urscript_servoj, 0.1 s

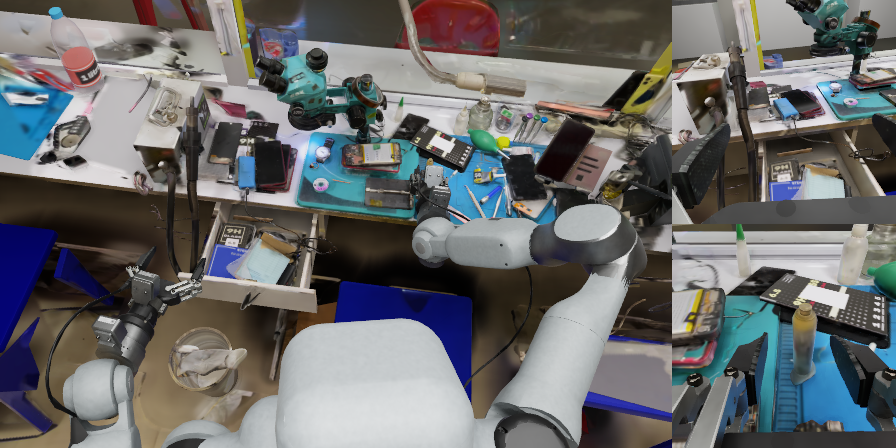R joints -148 -54 73 90 118 31 46, 711 -249 62, 89 -16 -43, -17 -98 0, 50. L joints 98 -64 -72 -135 -40 32 27, 417 319 233, 93 -29 -24, -29 -96 1, 100. Camera -38 30 1127, 49 -2 -87, -5 -100 0
servoj([-2.5842, -0.9460, 1.2780, 1.5638, 2.0578, 0.5344, 0.8028]) # right
rq_move(129) # right
servoj([1.7142, -1.1127, -1.2527, -2.3559, -0.6976, 0.5532, 0.4752]) # left
rq_move(0) # left

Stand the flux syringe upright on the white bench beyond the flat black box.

servoj([-2.6287, -0.9500, 1.3211, 1.4906, 2.0622, 0.5064, 0.7671]) # right
rq_move(167) # right
